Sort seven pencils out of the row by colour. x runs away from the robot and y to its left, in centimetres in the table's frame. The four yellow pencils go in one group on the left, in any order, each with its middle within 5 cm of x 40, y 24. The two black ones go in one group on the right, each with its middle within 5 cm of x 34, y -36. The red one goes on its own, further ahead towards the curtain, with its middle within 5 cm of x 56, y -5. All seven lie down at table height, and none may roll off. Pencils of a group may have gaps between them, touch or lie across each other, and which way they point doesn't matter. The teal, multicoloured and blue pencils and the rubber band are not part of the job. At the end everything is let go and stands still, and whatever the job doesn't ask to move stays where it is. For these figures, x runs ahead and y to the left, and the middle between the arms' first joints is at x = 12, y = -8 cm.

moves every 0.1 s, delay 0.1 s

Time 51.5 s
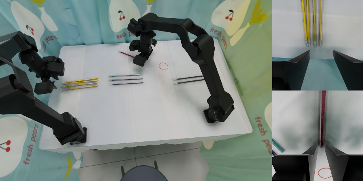C563 R513657376502600498546501589015 L403642330502600497513497401050

hold
R501495500
R500490500
R505482495
R510477490
R516475482500500500535
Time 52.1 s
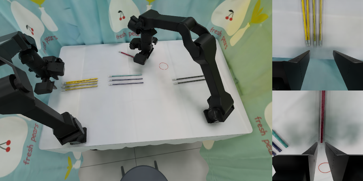C563 R514652375502600498546501589015 L403642330502600497513497401050

R520475477499500500535
R519480480499500500521
R513485485
R507493492
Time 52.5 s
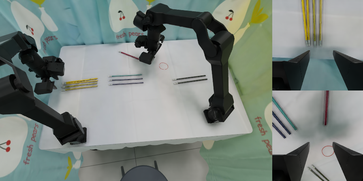C563 R521642368502600498546501589051 L403642330502600497513497401050

R502498497
hold
hold
hold
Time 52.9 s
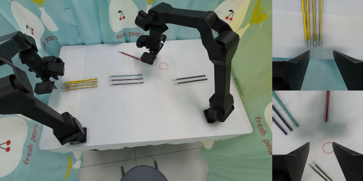C563 R522641367502600498546501589051 L403642330502600497513497401050

hold
hold
hold
hold
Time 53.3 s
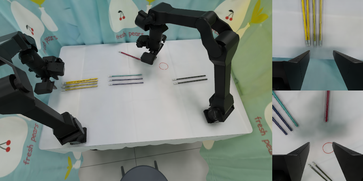C563 R522641367502600498546501589051 L403642330502600497513497401050

hold
hold
hold
hold
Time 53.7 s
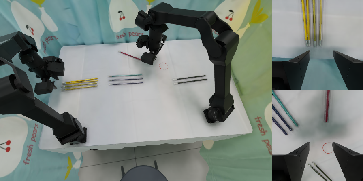C563 R522641367502600498546501589051 L403642330502600497513497401050

hold
hold
hold
hold
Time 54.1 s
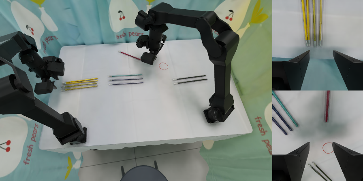C563 R522641367502600498546501589051 L403642330502600497513497401050

done
